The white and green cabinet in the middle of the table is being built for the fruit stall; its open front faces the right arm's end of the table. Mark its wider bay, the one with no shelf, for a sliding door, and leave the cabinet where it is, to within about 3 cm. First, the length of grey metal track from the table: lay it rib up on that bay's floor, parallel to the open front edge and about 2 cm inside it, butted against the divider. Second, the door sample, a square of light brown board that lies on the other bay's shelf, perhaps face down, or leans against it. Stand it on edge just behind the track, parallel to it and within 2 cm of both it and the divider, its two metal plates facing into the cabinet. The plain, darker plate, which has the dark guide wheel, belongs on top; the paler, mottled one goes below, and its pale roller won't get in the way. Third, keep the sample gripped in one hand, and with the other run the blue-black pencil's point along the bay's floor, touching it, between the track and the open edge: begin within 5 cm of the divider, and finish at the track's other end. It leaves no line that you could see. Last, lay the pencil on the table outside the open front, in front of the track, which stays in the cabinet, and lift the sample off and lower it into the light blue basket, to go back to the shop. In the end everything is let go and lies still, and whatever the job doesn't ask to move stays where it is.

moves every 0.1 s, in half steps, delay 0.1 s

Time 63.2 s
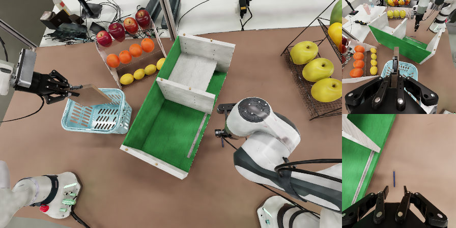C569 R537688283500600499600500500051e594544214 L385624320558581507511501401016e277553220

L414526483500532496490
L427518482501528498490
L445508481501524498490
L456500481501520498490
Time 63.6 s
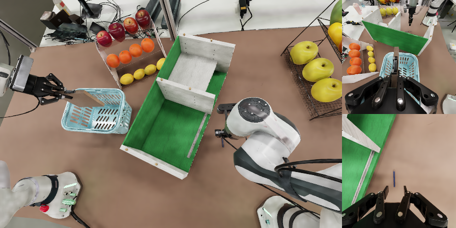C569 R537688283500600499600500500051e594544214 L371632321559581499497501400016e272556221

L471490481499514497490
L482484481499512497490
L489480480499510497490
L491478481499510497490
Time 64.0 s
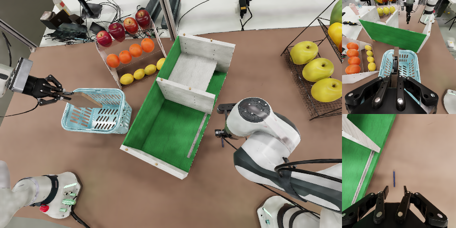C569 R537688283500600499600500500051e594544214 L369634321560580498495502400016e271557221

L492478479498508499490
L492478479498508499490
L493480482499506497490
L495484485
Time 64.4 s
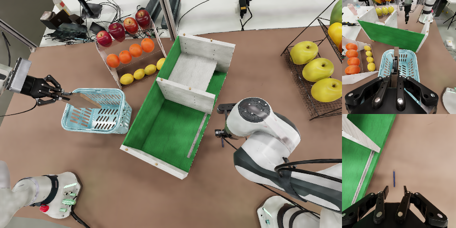C569 R537688283500600499600500500051e594544214 L368633320559580497492502400016e270558220

L499492491
L500498496
L501504498
L502506501
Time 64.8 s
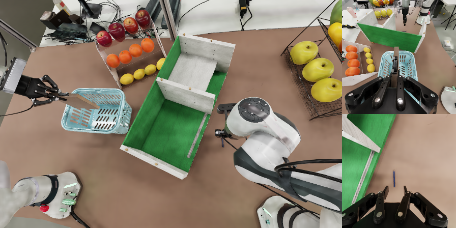C569 R537688283500600499600500500051e594544214 L367630319561579496490502400016e267560219

L502506501
L502506501
L502506501
L502506501
L502506501
L501504503
L501504503
hold
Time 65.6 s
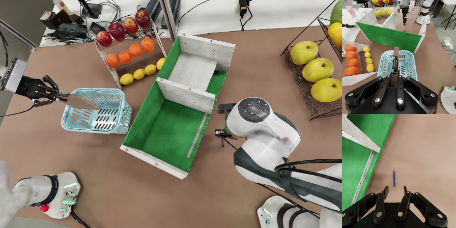C569 R537688283500600499600500500051e594544214 L367631318560580495491501400016e268559219

hold
hold
hold
hold
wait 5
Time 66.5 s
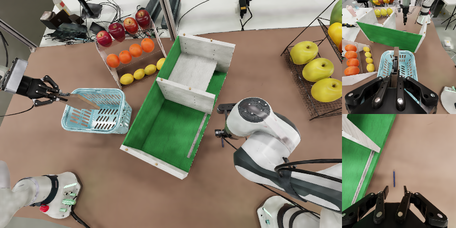C569 R537688283500600499600500500051e594544214 L368631319560580496491501400016e268559220

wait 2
L502526496
L502554494
L505598489
L506630485
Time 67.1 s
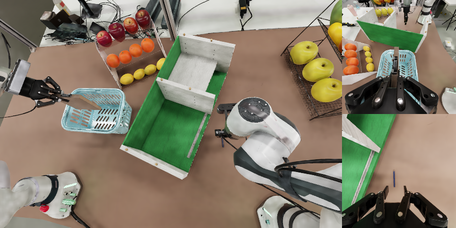C569 R537688283500600499600500500051e594544214 L368635319561580496493501400016e268559220

L505646483502506501490
L505646483502508501490
L502632486502506501490
L500618489502506501490
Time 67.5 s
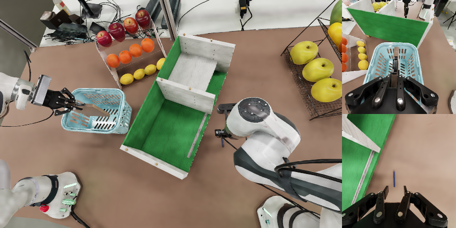C569 R537688283500600499600500500051e594544214 L368656316561579496493500400016e270558226

L499602491
L499594491
L501576494
L501562494
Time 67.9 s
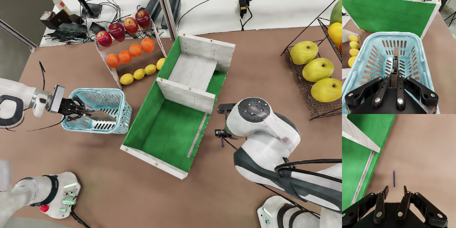C569 R537688283500600499600500501051e594544214 L368672315560580495492500400016e272557235

L500546496
L499536497
L498530499
L500528500
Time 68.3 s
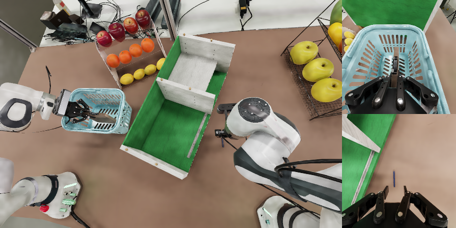C569 R537688283500600499600500501051e594544214 L369679314560580495492500400016e274556241

L500520500
L501514498
L498508499
L498504499
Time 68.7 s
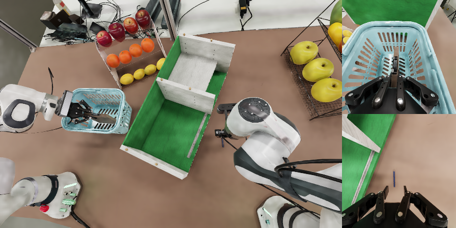C569 R537688283500600499600500501051e594544214 L369681314560580495492500400016e274557244

L498504499
L498504499
L498504499
hold
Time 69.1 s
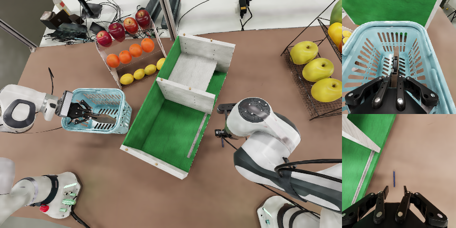C569 R537688283500600499600500501051e594544214 L369681314561579495491501400016e275557244

hold
hold
hold
L500500500500500500525
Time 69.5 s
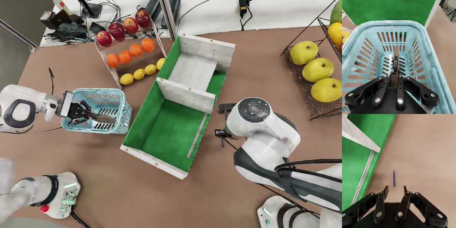C569 R537688283500600499600500501051e594544214 L369682314560580495490501400016e275556244

L500500500500500500525
L500500500500500500525
L498500499499500502516
L498500499499500502507
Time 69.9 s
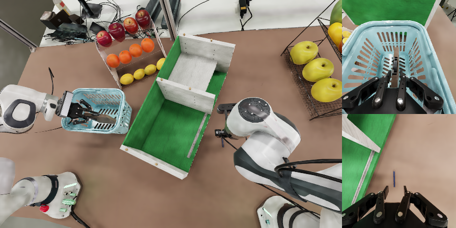C569 R537688283500600499600500501051e594544214 L369682314560580495490501400041e275556244

hold
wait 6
L497494486488500502500
L496488472475500502500
L494482458464498504500
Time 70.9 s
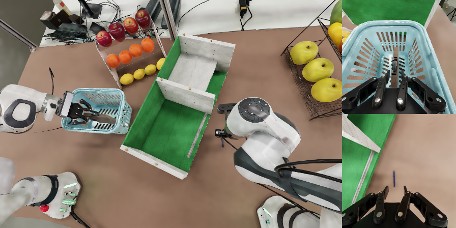C569 R537688283500600499600500501051e594544214 L369682313560580493490499401041e276556244

L491476455459498504500
L484466465464498504500
L480458474471498503500
L471438492481498503500
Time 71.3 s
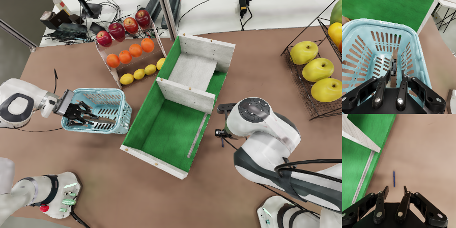C569 R537688283500600499600500501051e594544214 L368678308558579479490482402041e277555242

L462418503488498502500
L457396510494498499500
L455382514
L458370512
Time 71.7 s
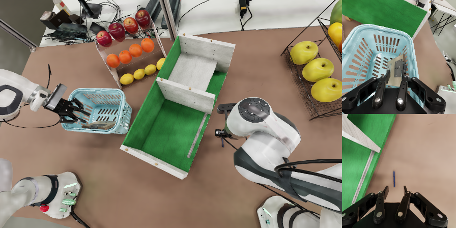C569 R537688283500600499600500501051e594544214 L364668308557578475491476403041e277554236

L459366509
L463378506
L466392503
L470416500
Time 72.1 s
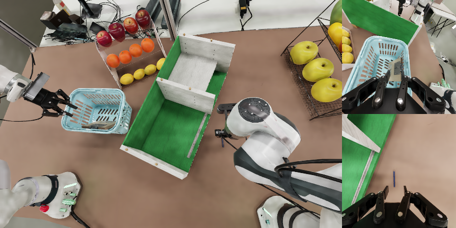C569 R537688283500600499600500501051e594544214 L360650311558578475491476403041e274555227

L475436498
L478460495
L481478494
L482488492
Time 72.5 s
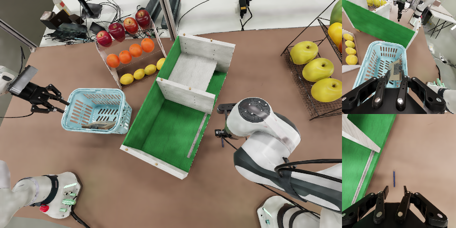C569 R537688283500600499600500501051e594544214 L359641312559577475490476403041e272556224

L482492492
L481492494
L484492496
L490492498
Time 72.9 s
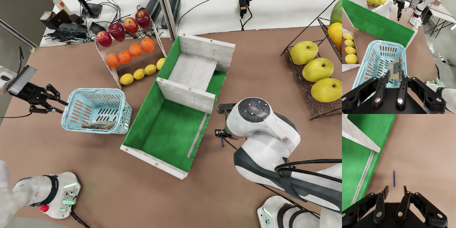C569 R537688283500600499600500501051e594544214 L357641311558578475491475404041e271557223

L496496498
hold
hold
L503504499
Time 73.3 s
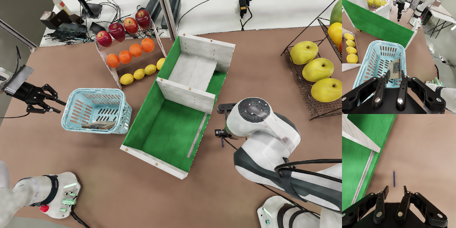C569 R537688283500600499600500501051e594544214 L356639311558577475491476403041e269558222

L503504499
L503504499
L503504499
L503504499
